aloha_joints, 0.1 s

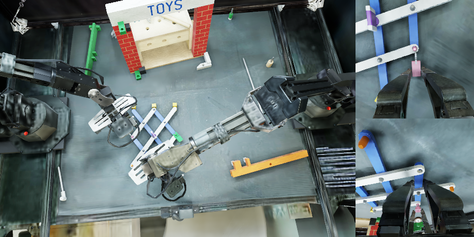R joints 20 52 -42 -17 75 -100, -146 105 20, 24 18 -95, -58 82 0, 13. L joints 2 -3 49 -26 36 77, -40 181 27, -26 -18 -95, -57 82 0, 13. Camera -290 14 818, 32 -2 -95, -8 -100 -1
[0.036, -0.053, 0.854, -0.455, 0.635, 1.337, 0.22, 0.355, 0.915, -0.731, -0.303, 1.303, -1.743, 0.22]

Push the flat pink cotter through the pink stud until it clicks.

[0.001, -0.034, 0.827, -0.449, 0.629, 1.301, 0.00, 0.356, 0.912, -0.726, -0.305, 1.295, -1.742, 0.10]
